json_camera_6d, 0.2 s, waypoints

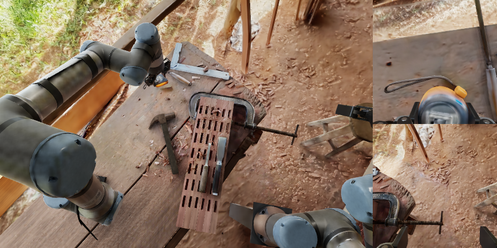R 480 -36 636, 8 -18 98, 98 18 -5, 87. L -125 -197 993, 0 29 96, 74 -65 19, 58. Camera 1013, 0 -28 -96
{"right": {"position": [0.480, -0.036, 0.636], "rotation": [0.172, -0.967, -0.187, 0.982, 0.184, -0.049], "gripper": 0.087}, "left": {"position": [-0.125, -0.197, 0.993], "rotation": [-0.676, -0.706, 0.211, 0.737, -0.648, 0.194], "gripper": 0.058}}

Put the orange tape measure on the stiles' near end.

{"right": {"position": [0.480, -0.036, 0.636], "rotation": [0.172, -0.967, -0.188, 0.982, 0.184, -0.049], "gripper": 0.088}, "left": {"position": [-0.107, -0.183, 0.987], "rotation": [-0.669, -0.712, 0.212, 0.743, -0.641, 0.191], "gripper": 0.019}}
